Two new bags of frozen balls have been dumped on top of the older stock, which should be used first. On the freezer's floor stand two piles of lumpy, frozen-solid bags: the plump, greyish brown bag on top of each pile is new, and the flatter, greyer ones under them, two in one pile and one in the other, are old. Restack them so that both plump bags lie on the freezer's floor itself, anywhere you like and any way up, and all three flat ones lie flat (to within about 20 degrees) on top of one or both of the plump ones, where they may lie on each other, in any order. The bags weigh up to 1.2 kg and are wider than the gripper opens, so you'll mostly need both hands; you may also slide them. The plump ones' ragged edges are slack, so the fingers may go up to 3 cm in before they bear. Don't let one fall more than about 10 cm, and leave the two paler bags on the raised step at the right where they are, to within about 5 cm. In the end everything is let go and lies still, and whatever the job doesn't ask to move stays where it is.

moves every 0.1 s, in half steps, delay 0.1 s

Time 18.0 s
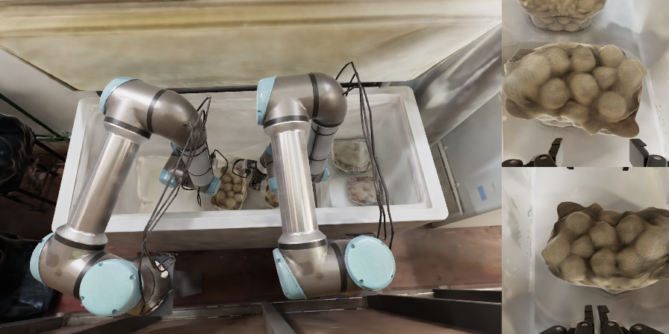C568 R498820355468594486505517598008 L451822360522596483489485402068

R492512499 L498510502
R492510499 L498510502
R492510499 L498510500
R494508499498502500500 L498508500
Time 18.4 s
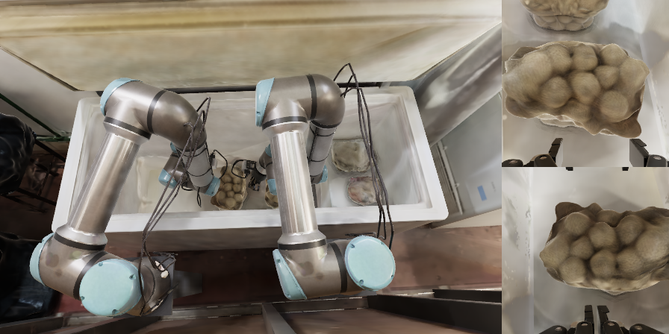C568 R497821355468594486506517598008 L451823360523596483490485402068

R494508497 L498508500500498498500
R494508497 L498508500
R494508497 L498508502
R494508497500502500500 L498508502502498498500
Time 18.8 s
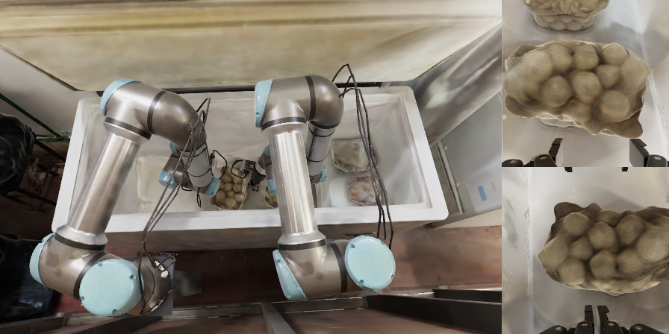C568 R496822355468594486507517598008 L450824360524596483491485402068

R494508497 L498508502
R494508497 L498508500
R494508499500502500500 L498508500500496500500
R494508499 L498506500
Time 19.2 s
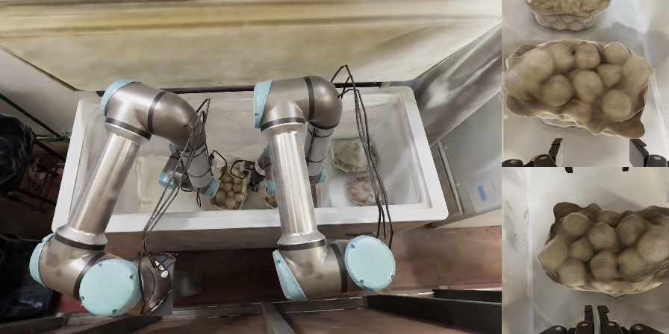C568 R496823355468594486508517598008 L450825360524596484491486401068

R494506499 L498506500
R496504497 L498504500
hold
hold
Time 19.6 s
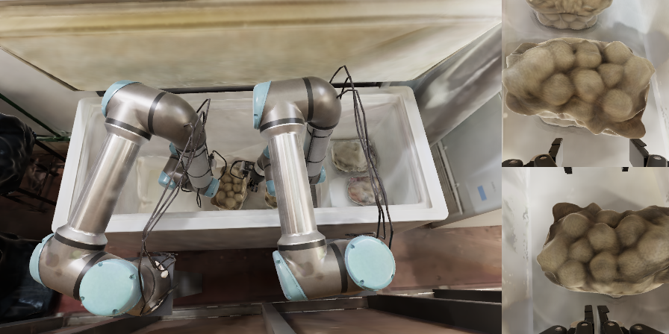C568 R495824355468594486508517598008 L450825360524596484492486401068

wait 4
R498512502 L502512502
R498524502 L504524503
R497534504500502500500 L504534503
R497542504 L506542503
R495546503 L506546503500502498500
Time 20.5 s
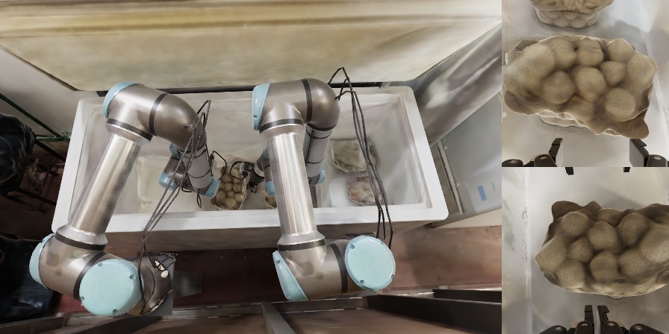C568 R495826354468594486508517598008 L450828360524596484493486401068

R495548503 L507548503
R495548503 L507548503
R495548503 L506548503
R495548503 L506548503
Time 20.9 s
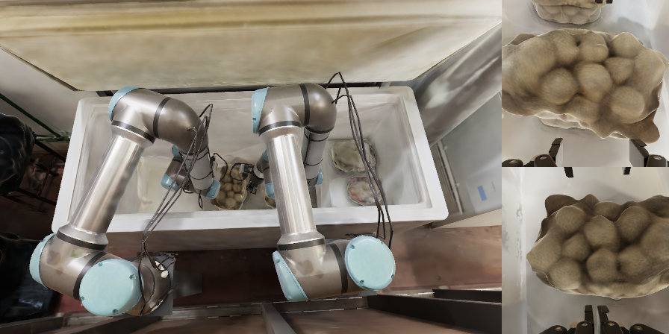C568 R494832355468594486509517598008 L451833361525596484492486401068

R495550503 L506550503
R495550503500502500500 L506550503
R495550503 L507550503
R495550503 L508550501
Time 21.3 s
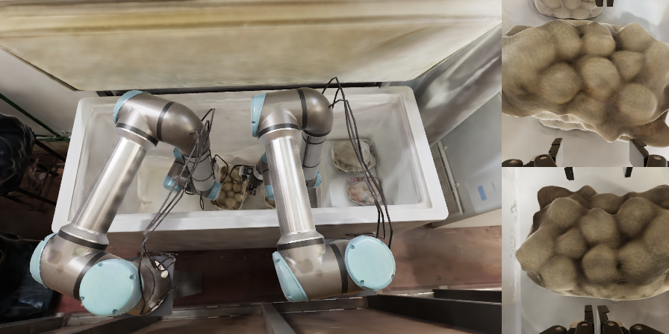C568 R494838355468594487509517598008 L451839361525595484492486401068

R493548505 L508550501
R493544503 L508544501
R493540503 L508540501
R493536503 L508536500
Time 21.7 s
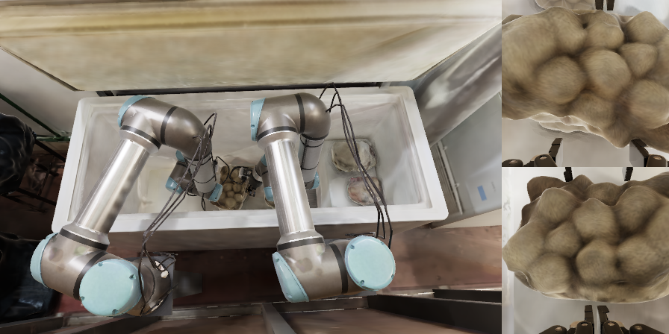C568 R493844355468594487510517598008 L452845361525595484492486401068

R489526502 L512526500
R486518501 L516518499
R483510503 L519510497
R479506502 L523506498
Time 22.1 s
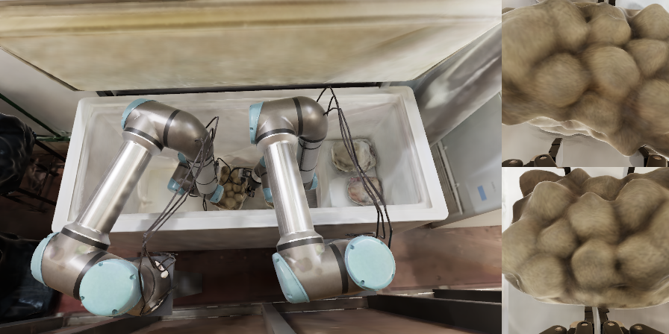C568 R491847356468594487510517598008 L453849362525595484492486401068

R479502502 L523502498
R477500502 L525502499
R479498504 L525498499
R480496506 L522498500
